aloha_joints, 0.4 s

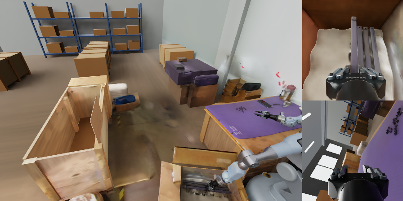R joints -155 -27 95 112 152 18 -20, 569 -71 763, 75 66 -6, 17 -28 -95, 44. L joints 40 -29 66 -59 -158 -24 -12, 175 675 201, 17 49 -86, 94 -34 -1, 22. Camera -421 1371 1718, 83 -18 -53, -22 -98 0
[0.704, -0.500, 1.153, -1.032, -2.751, -0.421, -0.218, 0.21, -2.704, -0.476, 1.651, 1.953, 2.661, 0.312, -0.345, 0.42]

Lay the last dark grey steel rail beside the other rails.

[0.795, -0.645, 1.039, -0.797, -2.703, -0.340, -0.176, 0.00, -2.704, -0.476, 1.651, 1.953, 2.661, 0.312, -0.345, 0.44]
